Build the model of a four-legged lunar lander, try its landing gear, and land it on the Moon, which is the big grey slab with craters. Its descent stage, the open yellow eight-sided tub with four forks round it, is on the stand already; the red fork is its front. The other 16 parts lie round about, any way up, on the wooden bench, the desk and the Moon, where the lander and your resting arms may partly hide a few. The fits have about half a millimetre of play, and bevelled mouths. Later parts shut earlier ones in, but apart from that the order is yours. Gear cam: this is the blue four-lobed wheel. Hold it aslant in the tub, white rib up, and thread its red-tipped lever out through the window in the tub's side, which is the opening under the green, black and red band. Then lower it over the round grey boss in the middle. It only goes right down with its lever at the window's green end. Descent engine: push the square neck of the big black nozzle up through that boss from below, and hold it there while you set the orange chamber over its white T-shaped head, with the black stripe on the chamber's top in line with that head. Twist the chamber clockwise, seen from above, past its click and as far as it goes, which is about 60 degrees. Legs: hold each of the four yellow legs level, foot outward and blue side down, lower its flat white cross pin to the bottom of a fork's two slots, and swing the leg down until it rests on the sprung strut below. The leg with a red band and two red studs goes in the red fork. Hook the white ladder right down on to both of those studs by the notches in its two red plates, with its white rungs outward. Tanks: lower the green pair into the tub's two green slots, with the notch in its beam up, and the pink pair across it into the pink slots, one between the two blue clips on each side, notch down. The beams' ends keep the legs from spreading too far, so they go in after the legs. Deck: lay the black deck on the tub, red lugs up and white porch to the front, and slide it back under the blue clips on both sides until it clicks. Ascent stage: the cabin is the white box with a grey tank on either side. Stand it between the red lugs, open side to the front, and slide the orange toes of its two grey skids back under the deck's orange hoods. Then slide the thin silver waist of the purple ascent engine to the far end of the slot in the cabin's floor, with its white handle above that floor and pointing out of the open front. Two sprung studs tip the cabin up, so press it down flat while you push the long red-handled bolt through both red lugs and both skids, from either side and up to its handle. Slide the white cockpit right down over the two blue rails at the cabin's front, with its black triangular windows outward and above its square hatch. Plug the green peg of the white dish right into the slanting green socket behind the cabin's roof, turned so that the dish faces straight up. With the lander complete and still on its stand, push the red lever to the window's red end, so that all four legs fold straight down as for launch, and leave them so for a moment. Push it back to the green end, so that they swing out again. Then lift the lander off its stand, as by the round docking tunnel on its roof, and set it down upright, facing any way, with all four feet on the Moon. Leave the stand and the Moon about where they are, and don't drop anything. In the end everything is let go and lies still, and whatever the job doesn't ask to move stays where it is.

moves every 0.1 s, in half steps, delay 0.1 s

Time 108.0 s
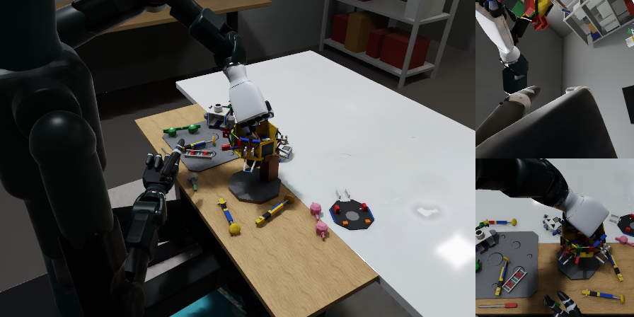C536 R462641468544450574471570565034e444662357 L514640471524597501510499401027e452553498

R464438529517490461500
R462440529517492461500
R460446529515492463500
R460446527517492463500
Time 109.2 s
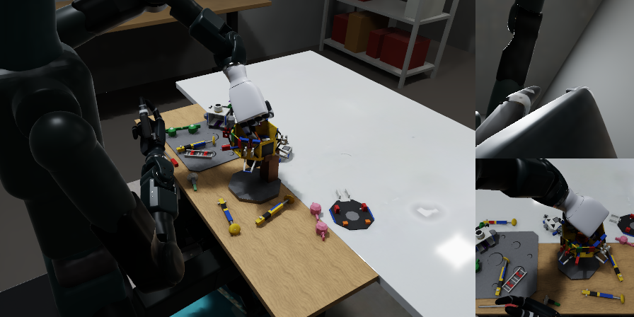C536 R439617481479421557515555582034e461660379 L514640471524597501510499401027e452553498

R450480522515490463500
R450482520515490461500
R452486521513492461500
R452486521515492461500
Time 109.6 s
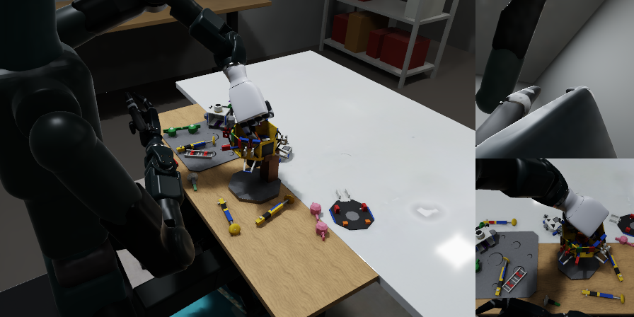C536 R430615485455425549525543587034e465657387 L514640471524597501510499401027e452553498

R452492521515490461500
R452494521513492461500
R455498519513492461500
R456502519513492461500
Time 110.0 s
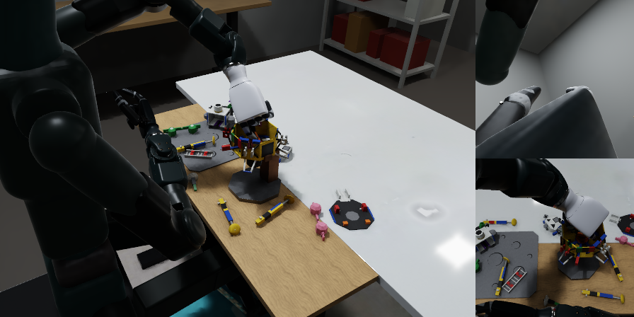C536 R421615489435437541531527591034e471653395 L514640471524597501510499401027e452553498

R460508521513492461500
R460510519513490461500
R462512519513490461500
R464514519513492461500
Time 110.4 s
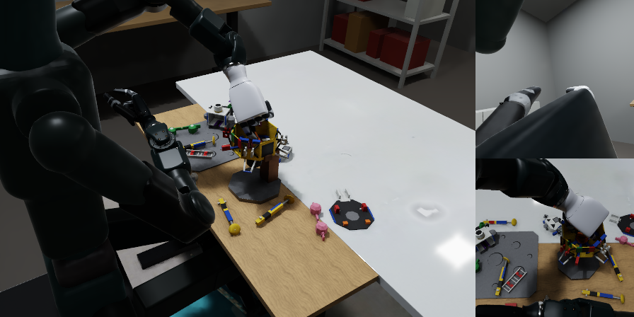C536 R413619493416456533532510594034e476647404 L514640471524597501510499401027e452553498

R466516522513492461500
R468520522511490461500
R472522520511490461500
R476524520513492461500e509466543
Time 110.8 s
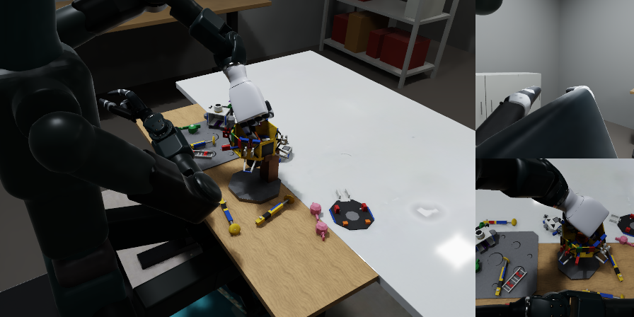C536 R409624497407475528529496595034e479641411 L514640471524597501510499401027e452553498

R480528521513492459500
R482530521511492461500
R486530523509492461500
R490532523509492461500
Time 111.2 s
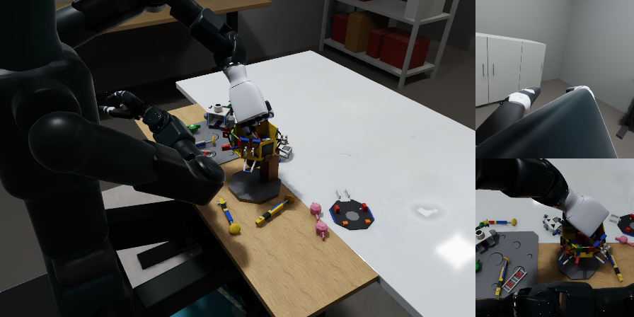C536 R406631501403500523523482596034e481634418 L514640471524597501510499401027e452553498

R494534524509492459500
R498536524509492459500
R504536524509492459500
R508538523509492459500
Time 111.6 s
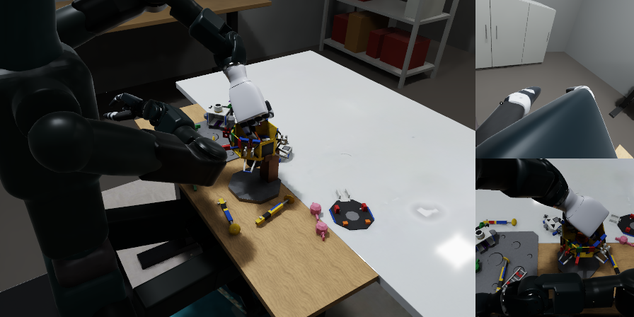C536 R406639505405526520512471595034e482626425 L514640471524597501510499401027e452553498

R514538523507492458500
R516538523507492460500
R524536526507492460500
R526536526505492458500
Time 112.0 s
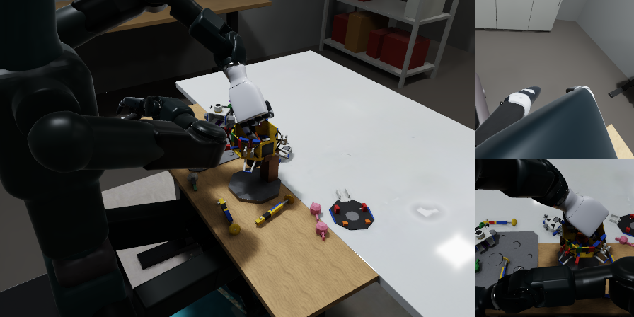C536 R410648509415550518499465594034e483619430 L514640471524597501510499401027e452553498

R534536527505492458500
R536534525505492458500
R544534523503494458500
R548532524503494458500
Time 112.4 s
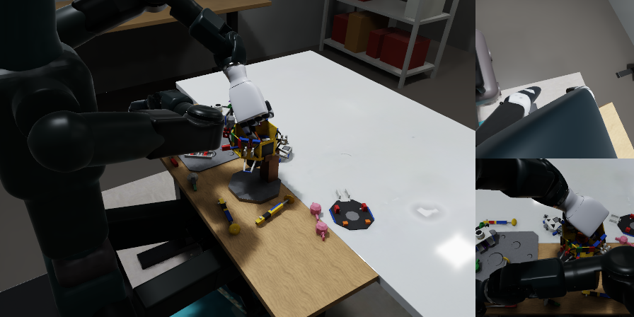C536 R418656514432571517485464592034e482611436 L514640471524597501510499401027e452553498

R554530524503494458500
R557528522503494458500
R535514515502496474500
R537510513500496476500
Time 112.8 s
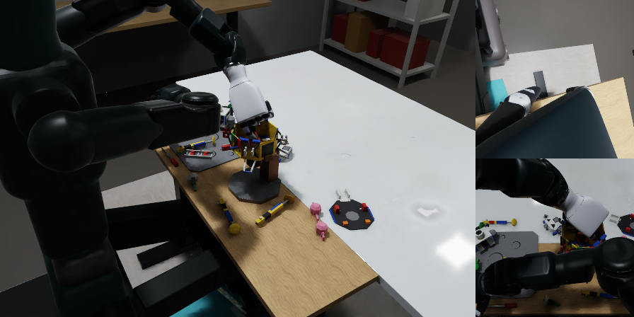C536 R428663518452586516473468591034e480605439 L514640471524597501510499401027e452553498

R553520514498496468500
R545514513500498474500
R545508511500498476500
R557514510498496470500
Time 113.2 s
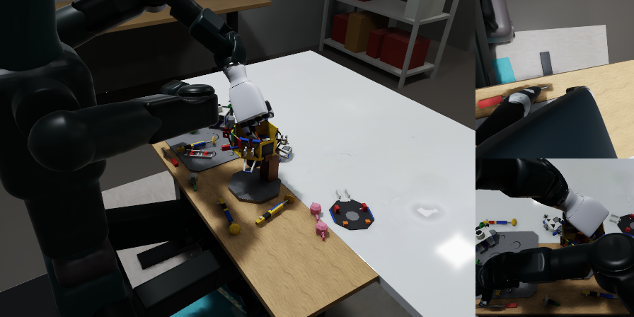C536 R438666520467593515466473590034e479602442 L514640471524597501510499401027e452553498

R553512510498498472500
R554506508496500474500
R560506506496498472500
R562506509498498472500
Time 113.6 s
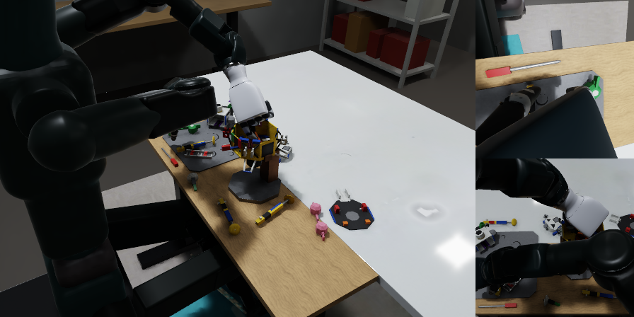C536 R449669521485598512461482590034e478598443 L514640471524597501510499401027e452553498

R558502506496500474500
R552500502496500478500
R546498503497500480500
R540500503497500484500
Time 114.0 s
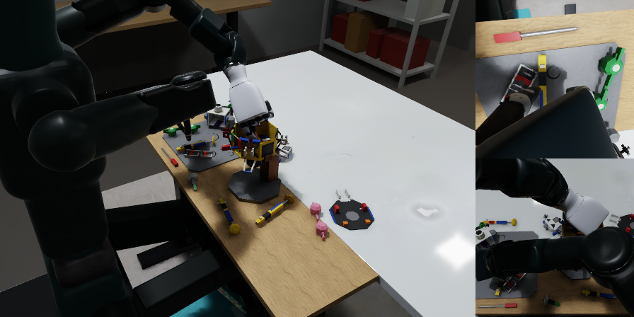C536 R462671521502599510459492591034e477596445 L514640471524597501510499401027e452553498

R530500502497500486500
R522502504499500490500
R516506501499500492500
R512506501498500494500e487492507
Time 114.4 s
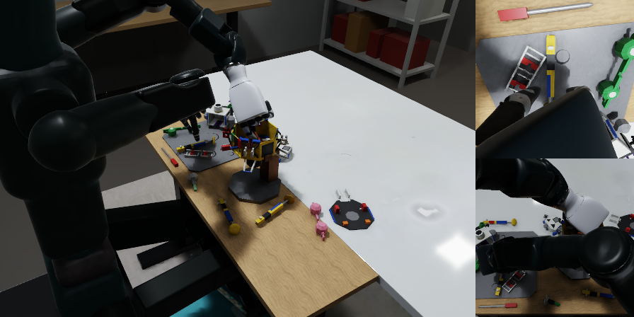C536 R467671521509599508459496591034e476595445 L514640471524597501510499401027e452553498

R508508501498498494500e487492509
R508500507
R507500509500500496500
R508504505
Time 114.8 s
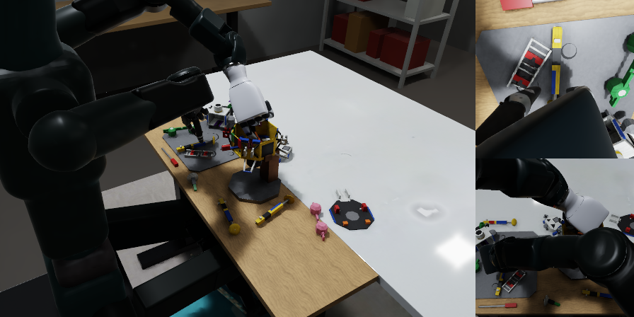C536 R470673521512599507458499591034e475595446 L514640471524597501510499401027e452553498

R500502504
R494502502
R494500502
R496500502
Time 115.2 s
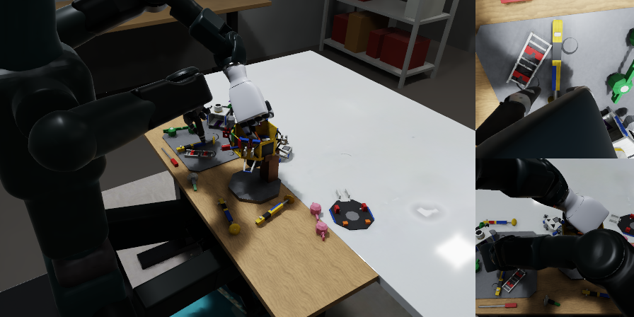C536 R471673521513599507458499591034e474595446 L514640471524597501510499401027e452553498

R496500502
R496500502
hold
hold
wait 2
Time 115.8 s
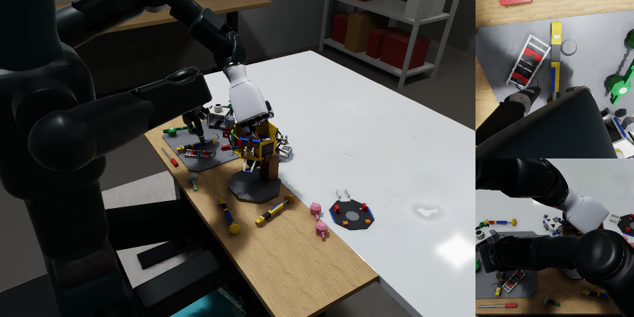C536 R471673521513599507458499591034e474595446 L514640471524597501510499401027e452553498

hold
R502506500
R502512502500500498500
R502516500
R498518500
R500518500500500500500
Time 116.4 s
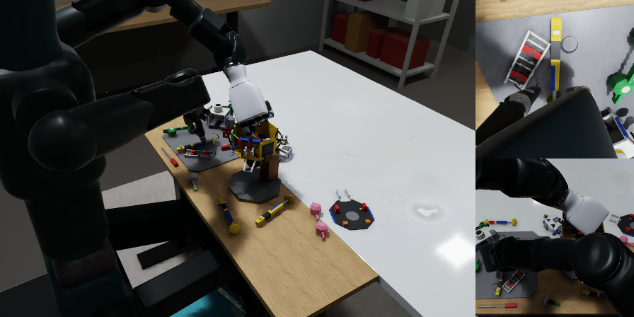C536 R472674522515599507458499591034e473596447 L514640471524597501510499401027e452553498

R498514500
R496514500
R498516502
R500518500
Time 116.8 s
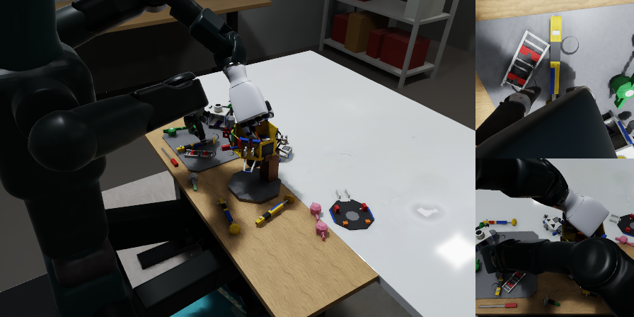C536 R472677522515599508458499591034e471598447 L514640471524597501510499401027e452553498

R498516498
R496510498
R496506498
hold
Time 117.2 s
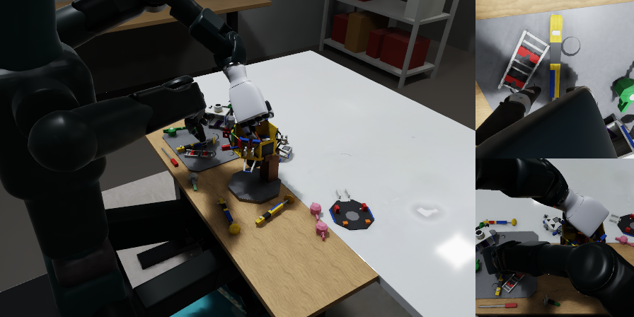C536 R472679522515599508458499591034e470600447 L514640471524597501510499401027e452553498

hold
R500502500500500500469
R500502500500500500469
hold
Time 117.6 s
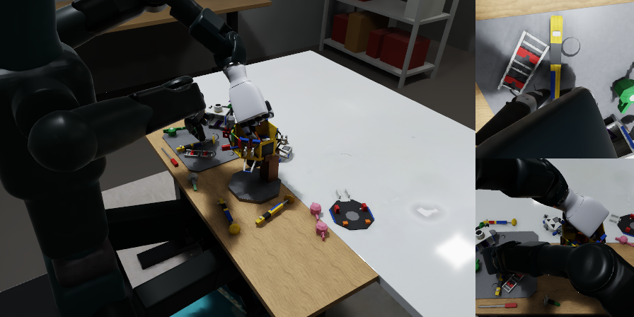C536 R472679522515599508458499591011e470600447 L514640471524597501510499401027e452553498

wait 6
R500482498
R500464500
R504452502
R516444505
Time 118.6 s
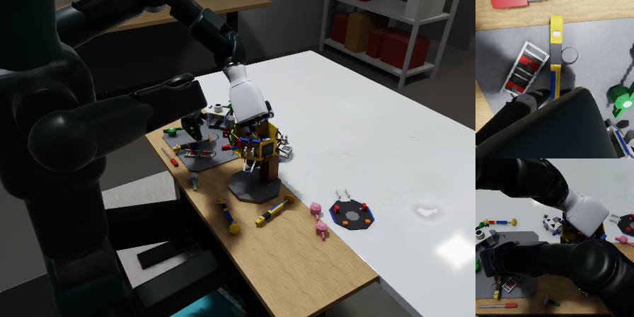C536 R469677521514599506456500590011e471598447 L514640471524597501510499401027e452553498

R520460505
R518476505
R512488503
R506492500
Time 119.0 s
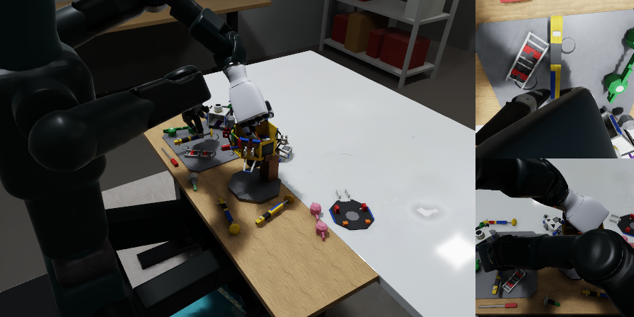C536 R471672522515599507457500590011e473594447 L514640471524597501510499401027e452553498

R506494500
R508494503
R508494503
R504496502
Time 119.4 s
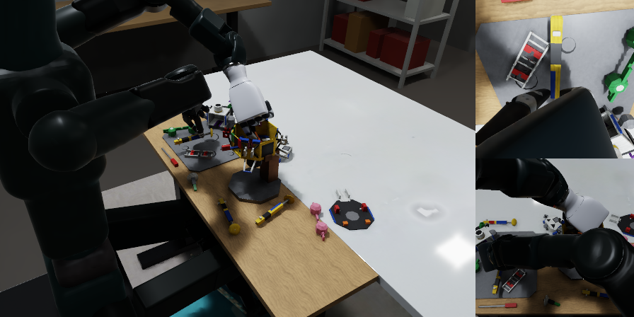C536 R471671522515599507457500590011e474594447 L514640471524597501510499401027e452553498

hold
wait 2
R501478482
R501458464
R507444456
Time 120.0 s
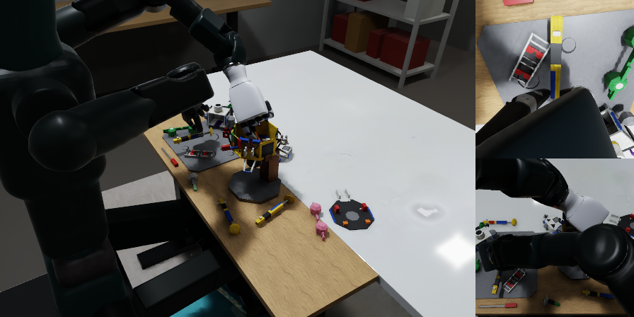C536 R470669520514599507458499591011e476591446 L514640471524597501510499401027e452553498

R517440455
R516460473
R515480489
R508494499
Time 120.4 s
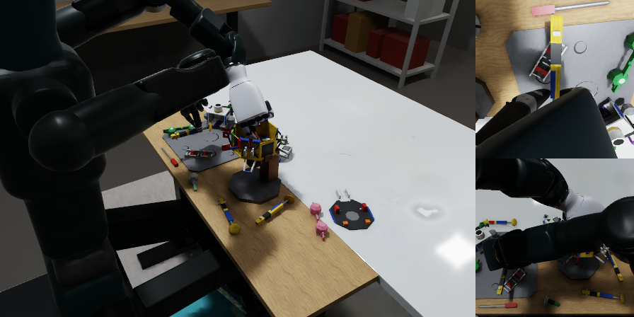C536 R471661514515599507458499591011e484583441 L514640471524597501510499401027e452553498

R500500498
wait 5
R500474478
R503448458
R514446443502498502496
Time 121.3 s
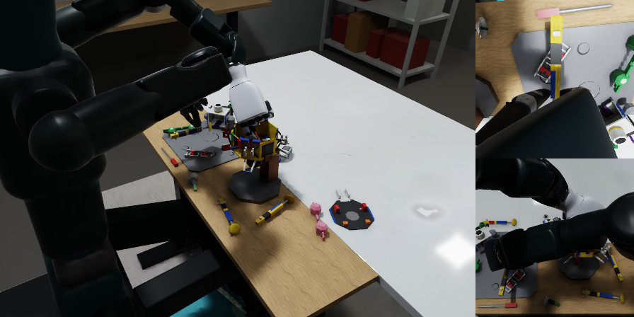C536 R469657509514599507457500590011e488579438 L514640471524597501510499401027e452553498

R527456436502496504496
R528470440500496504496
R527488438499494508496
R519498431501492512496
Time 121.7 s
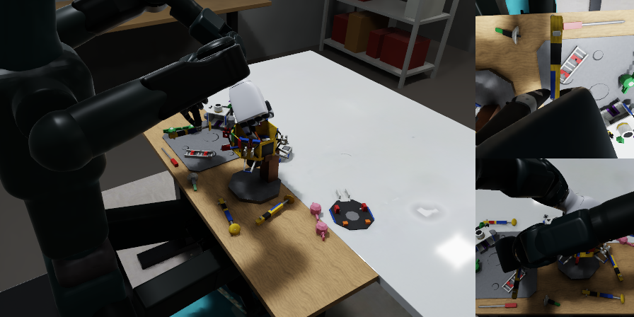C536 R472651499510599507454499589011e496573430 L514640471524597501510499401027e452553498

R518506423501490516496
R518510441499494512496e545514439
R516508441501496512496
R505504432505494516496
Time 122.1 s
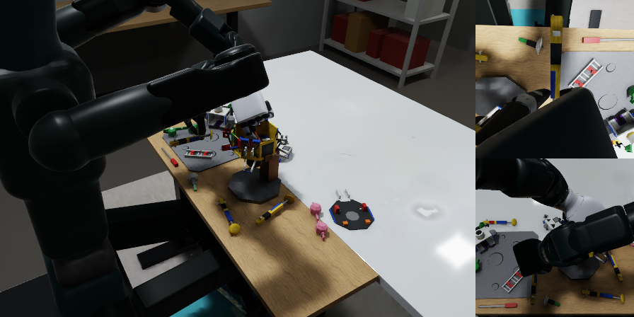C536 R474651487502600508448494585011e504573418 L514640471524597501510499401027e452553498

R502506418503494518496
R508506440501498514496
R504502442503498514496
R497496432507496517496
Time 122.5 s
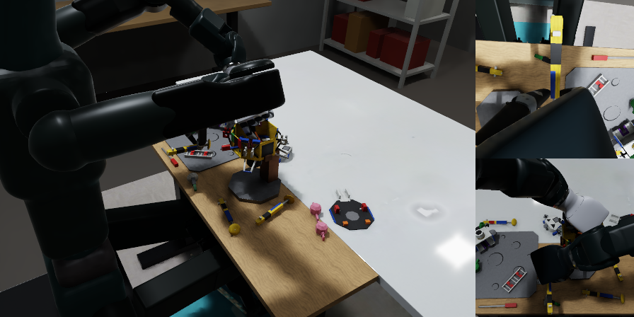C536 R473652475491599510446486583011e511575406 L514640471524597501510499401027e452553498

R494496419509498521496
R502498440505500514496
R502494440507504517496
R493486435512502521496
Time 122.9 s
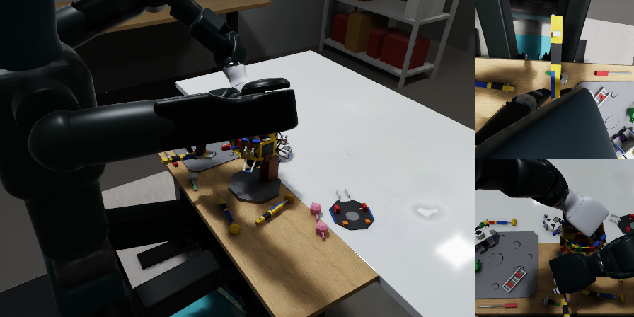C536 R471650463479597515446476580011e515577391 L514640471524597501510499401027e452553498

R492482423514504523496
R500474422520512526496
R502464422526516528496
R515462429526520524496
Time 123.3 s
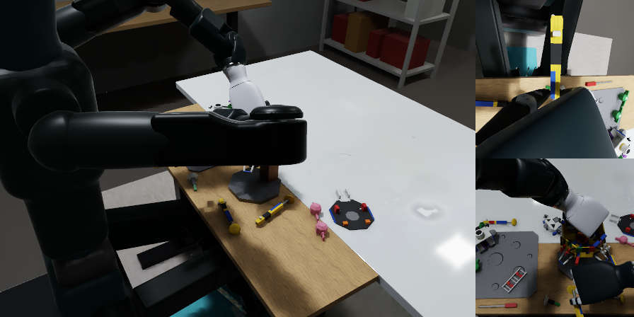C536 R467643449462587530454454576011e516580369 L514640471524597501510499401027e452553498

R527462440526524522496
R541462455529528516496
R551466462529528510496
R562468471528528506496
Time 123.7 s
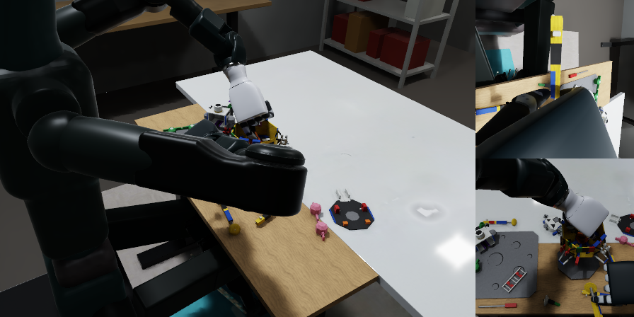C536 R471635442458575551469435570011e512582349 L514640471524597501510499401027e452553498

R568472477526528502496
R551486484518520499496
R553490486516516497496e477516458
R563484491521518493496e477520460
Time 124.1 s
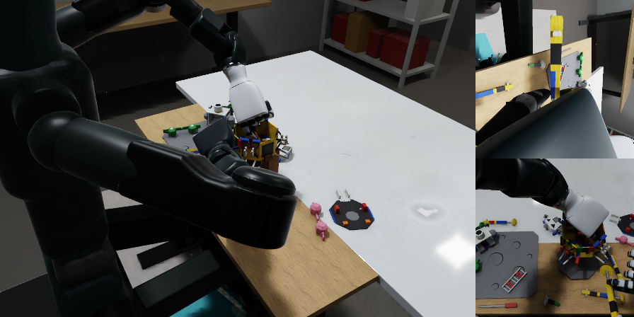C536 R482628439466564569479423561011e507583337 L514640471524597501510499401027e452553498

R559494486516518495496
R559498486514516495496
R567488491519516489496
R567488493519516487496
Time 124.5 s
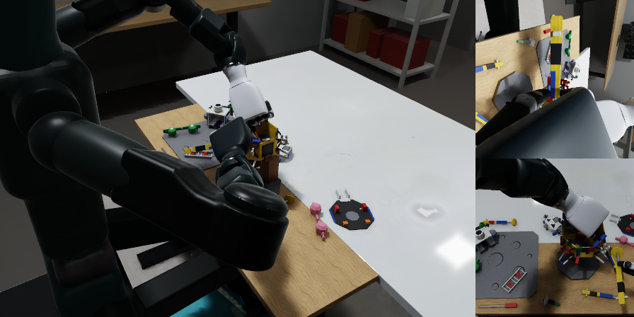C536 R494625438478555581482416552011e504586332 L514640471524597501510499401027e452553498

R565492495517516489496e487532483
R568490497517514487496e487540487
R563502493515514491496
R558510496515514491496
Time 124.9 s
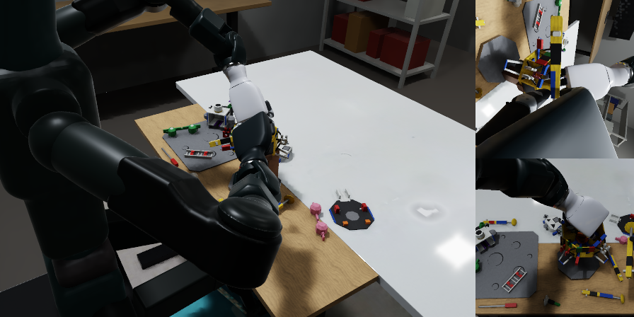C536 R510620437494544590478412542011e502591330 L514640471524597501510499401027e452553498

R564498503519514485496
R562496507519512487496e495556508
R561498511519512489496e493568514
R559512510519512493496
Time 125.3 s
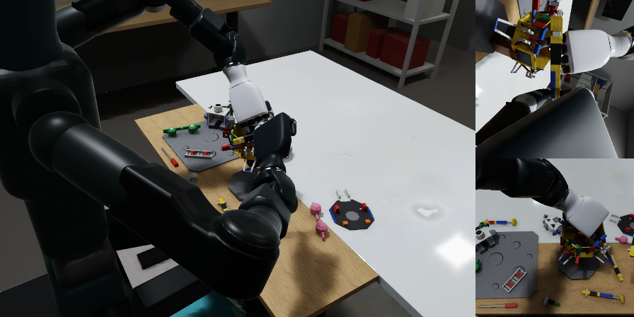C536 R523615438506531595472409532011e502596331 L514640471524597501510499401027e452553498

R553520512515512493496
R557510520519514493496
R560506527522516496496e490590547
R556510530522514498496e486596551
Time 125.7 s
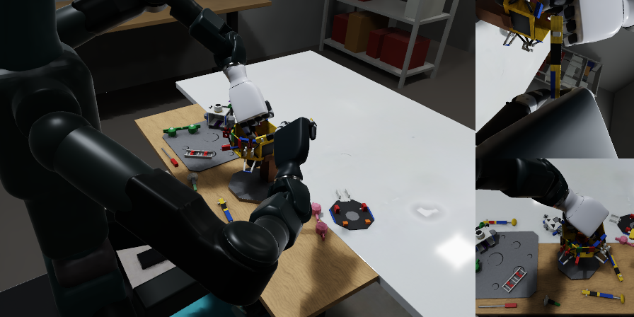C536 R538613440520515597467408521011e502609338 L514640471524597501510499401027e452553498

R545540537521514510496
R541554545521514516496
R533534545521512514496
R522536552521508518496e474582578
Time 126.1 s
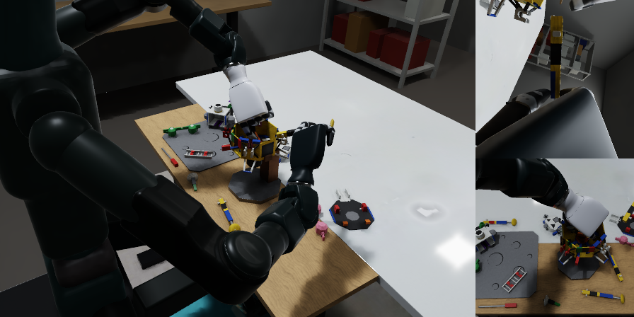C536 R548619445530506595474404514011e500622347 L514640471524597501510499401027e452553498

R516540557520508522496e466584584
R504554556516504525496
R490556555510500523496
R491536545509500519496
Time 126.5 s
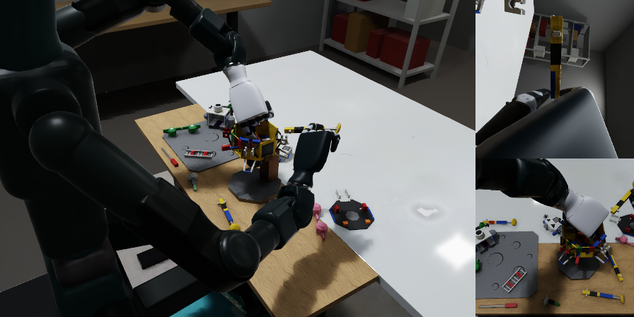C536 R553625453535499594486401504011e496634360 L514640471524597501510499401027e452553498

R491524535509500515496e471540546
R494520530507500513496e469538542
R490526525505498510496
R484530521501496508496
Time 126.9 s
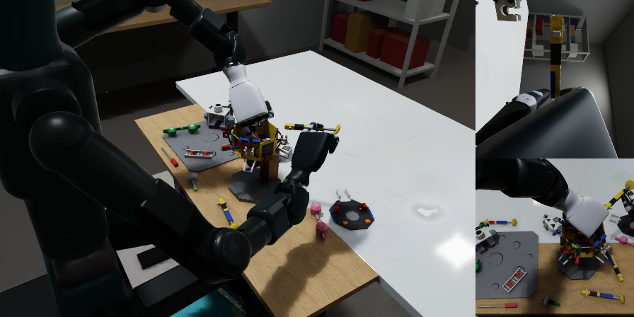C536 R553628458537496593494400498011e493639367 L514640471524597501510499401027e452553498

R489522513
R491518509e481520517
R491520507e479522518
R489524509502500506496
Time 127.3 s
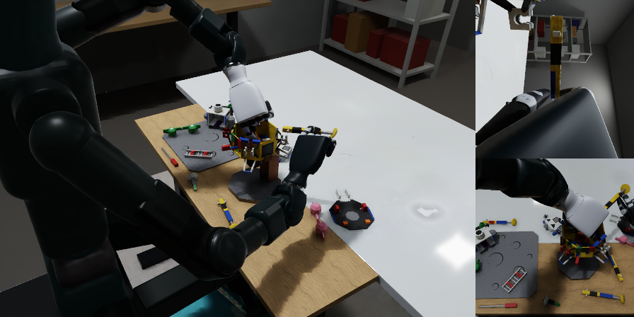C536 R553631459537496593496400498011e491642370 L514640471524597501510499401027e452553498

R487522511
R491512507
R496506504
R496504502
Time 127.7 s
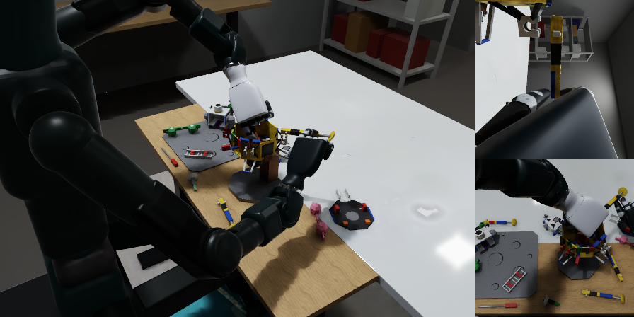C536 R552633461536497593498400497011e489643372 L514640471524597501510499401027e452553498

R496504502
R496504502
hold
hold
